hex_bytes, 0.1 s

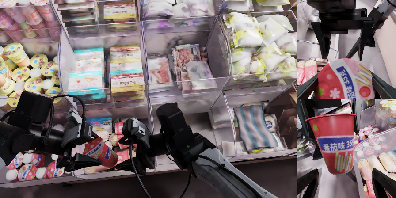R -68 601 120, -92 37 -14, 0 36 93, 79. L -129 560 119, 84 53 -8, 9 -28 -96, 64. Camera 945, 1 90 44, 100 -1 0

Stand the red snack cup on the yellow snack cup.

7F480674179F7E386630480080080080080080063C
